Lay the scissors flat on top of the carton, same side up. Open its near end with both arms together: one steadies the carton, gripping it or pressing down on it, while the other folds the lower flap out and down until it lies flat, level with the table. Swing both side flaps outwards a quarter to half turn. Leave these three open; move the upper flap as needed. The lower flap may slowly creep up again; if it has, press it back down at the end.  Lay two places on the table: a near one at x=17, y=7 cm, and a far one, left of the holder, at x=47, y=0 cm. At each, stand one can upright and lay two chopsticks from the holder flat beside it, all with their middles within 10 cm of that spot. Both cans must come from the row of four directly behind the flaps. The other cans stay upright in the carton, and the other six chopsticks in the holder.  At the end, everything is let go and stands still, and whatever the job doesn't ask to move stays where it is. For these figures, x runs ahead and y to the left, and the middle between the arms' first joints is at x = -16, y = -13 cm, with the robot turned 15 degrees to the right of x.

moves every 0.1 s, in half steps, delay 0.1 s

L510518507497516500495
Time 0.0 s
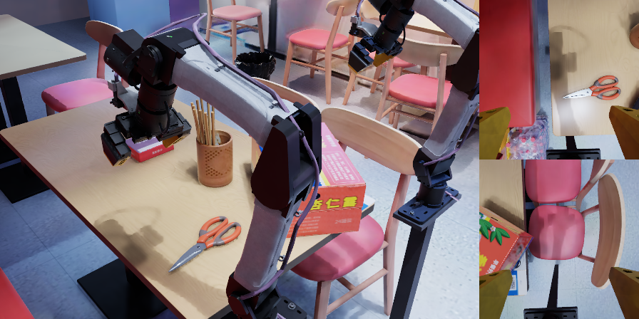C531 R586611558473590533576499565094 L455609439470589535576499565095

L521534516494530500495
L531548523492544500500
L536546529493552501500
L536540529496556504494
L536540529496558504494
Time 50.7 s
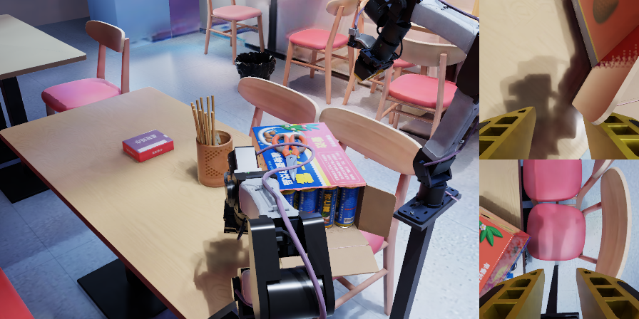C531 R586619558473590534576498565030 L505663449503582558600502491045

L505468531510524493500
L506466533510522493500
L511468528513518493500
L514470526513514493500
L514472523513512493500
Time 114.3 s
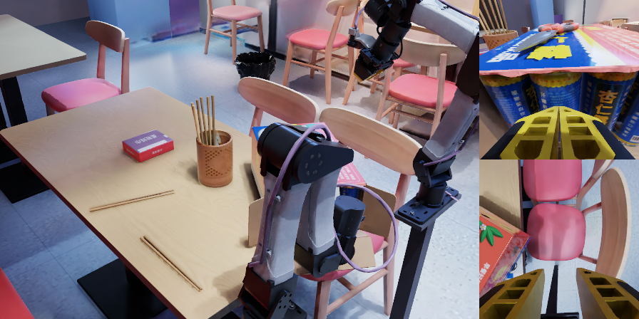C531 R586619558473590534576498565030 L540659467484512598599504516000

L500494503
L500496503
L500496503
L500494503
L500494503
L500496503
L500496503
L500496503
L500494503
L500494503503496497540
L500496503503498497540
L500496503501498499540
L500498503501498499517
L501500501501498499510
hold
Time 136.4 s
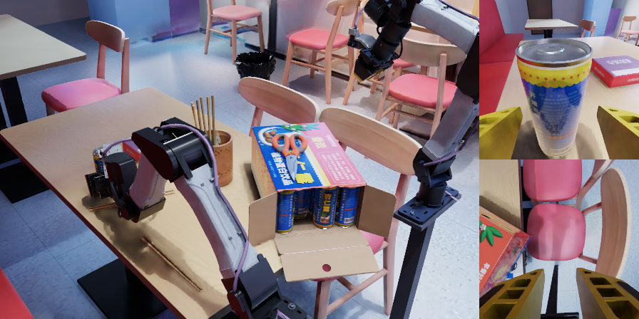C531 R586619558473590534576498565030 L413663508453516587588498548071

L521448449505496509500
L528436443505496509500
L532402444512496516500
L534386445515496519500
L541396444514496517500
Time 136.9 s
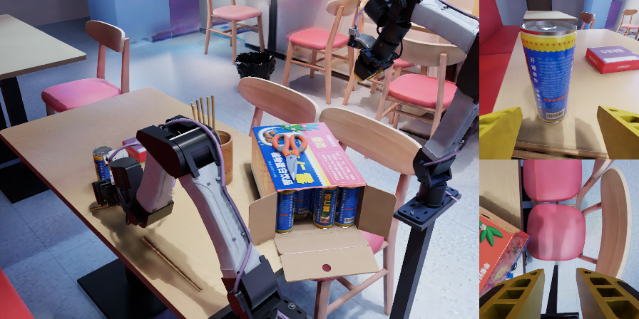C531 R586619558473590534576498565030 L420664500454521586588496548071

L550406449512496516500
L556412454512496516500
L564416457512496516500
L544424471512494516500
L547424474512494516500
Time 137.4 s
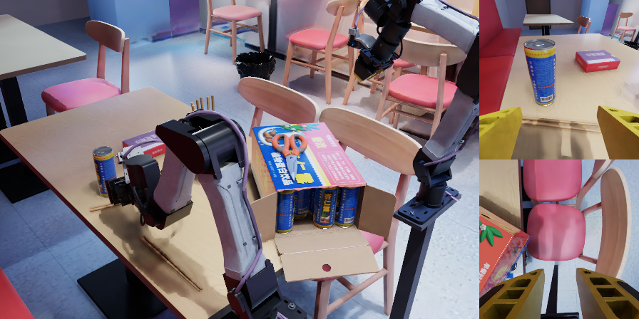C531 R586619558473590534576498565030 L434655490455520587589497546071

L550426468511492514500
L563426459510492513500
L544432468511492512500
L543438467510490510500
L547450460507490507500
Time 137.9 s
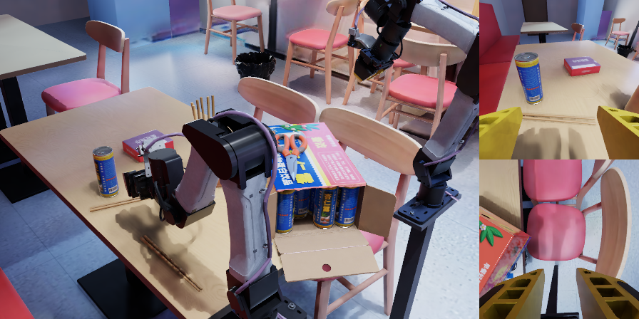C531 R586619558473590534576498565030 L445647485456516588589498545071

L566452453504490507500
L546450464505490509500
L543454464505490509500
L543464458503488506500
L560464450501490504500
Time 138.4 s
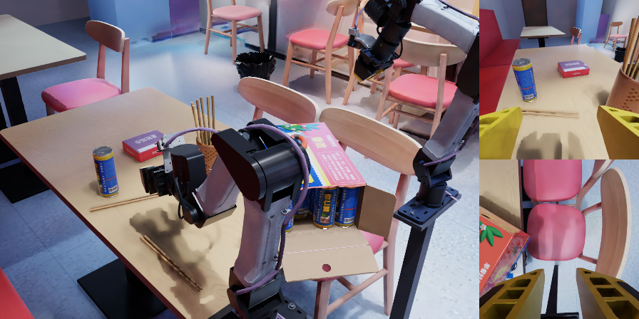C531 R586619558473590534576498565030 L457641480455514588589499545071

L543464461504490504500
L540468461504488504500
L545478457499486501500
L559476449499488501500
L538474455501486504500
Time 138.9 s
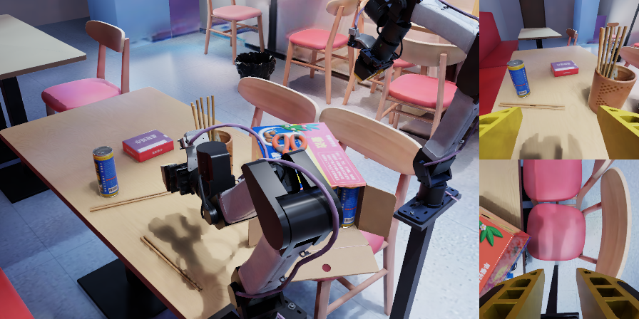C531 R586619558473590534576498565030 L471635474457513589590499544071

L533484454499484501500
L539494454494484500500
L556486449496486501500
L533482454500484503500
L526490455496484501500
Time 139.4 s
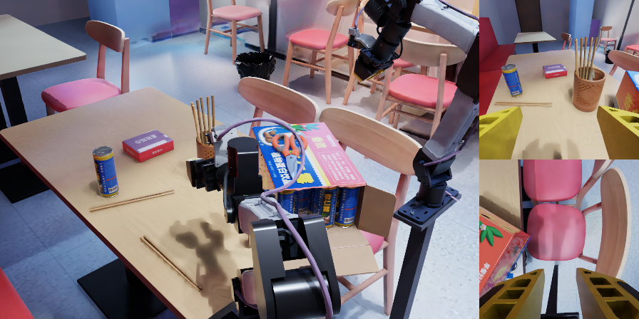C531 R586619558473590534576498565030 L485629468459510591591500541071

L532490455493486501500
L552482453496492501500
L532468461501490501500
L526468464501492501493
L532476469496496501493
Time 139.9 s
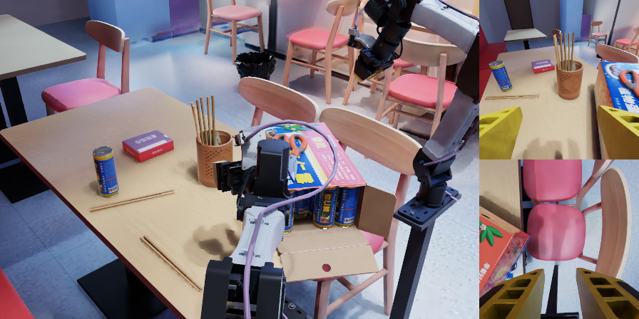C531 R586619558473590534576498565030 L498628463464515592593502536070

L556476469494506500500
L564476472494514500500
L560480476492516500500
L536486482494510500500
L540490487492514500500
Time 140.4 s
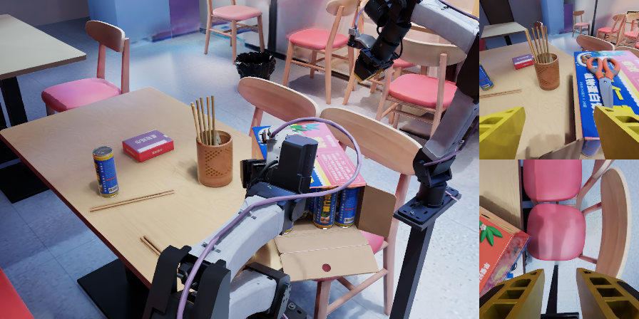C531 R586619558473590534576498565030 L514628459480523595598505519065

L550492491490520498500
L538486494494516497500
L550486497493522496494
L559488495492528494494
L550484497497524494500
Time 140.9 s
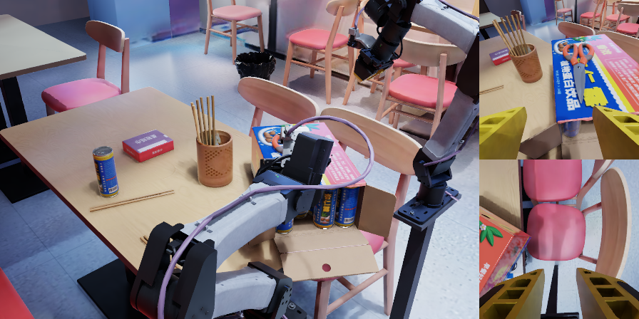C531 R586619558473590534576498565030 L524630458494533594600507504061

L557492495496528493500
L564500494493532493500
L554496495496526493500
L547512494499524493500
L538524491500522492500
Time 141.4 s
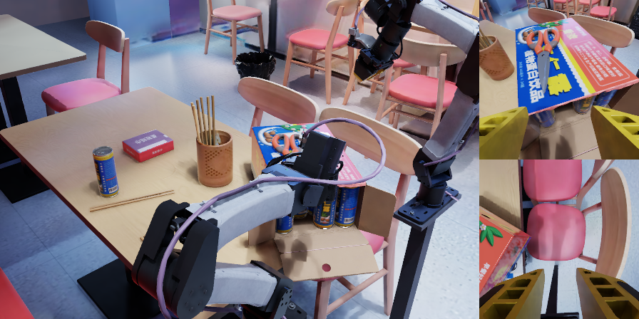C531 R586619558473590534576498565030 L536635458512543589599506484060

L540542489500522492500
L528556489502518493500
L519558490506514492500
L511558492510510490500
L509528497513506490500
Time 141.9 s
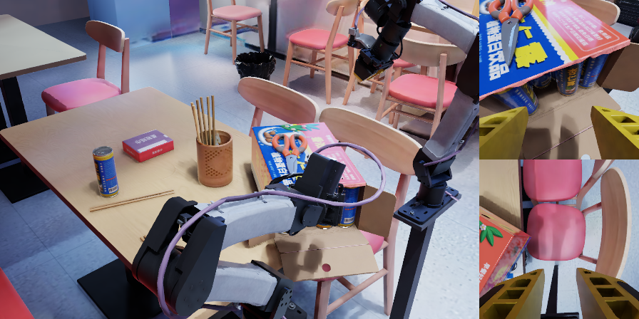C531 R586619558473590534576498565030 L541651454523551583596503472060

L508518506516504490500
L512510513517504489500
L511520512516504490500
L508518511516504493500
L507498513517502492500
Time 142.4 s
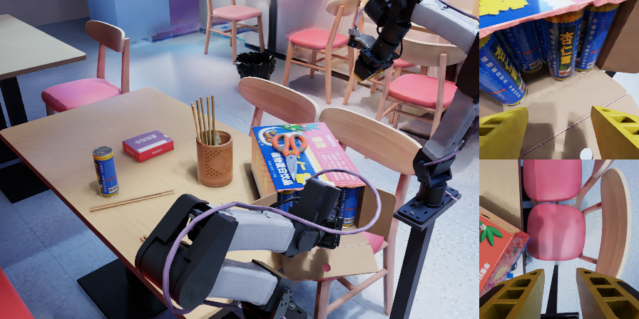C531 R586619558473590534576498565030 L542663452527552581595501467060

L509482524520500492500
L509474533519498493500
L508474534519498493500
L506476533517498495500
L507472530519498493500
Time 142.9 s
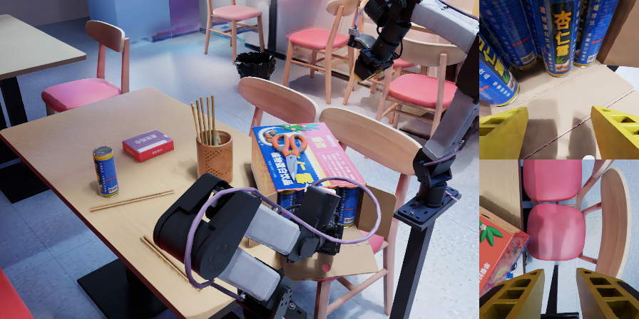C531 R586619558473590534576498565030 L543668454528553580594501466060

L507470530519498493500
L505472531517498495500
L502472528517498495500
L502466523517498495500
L502462520519498493500
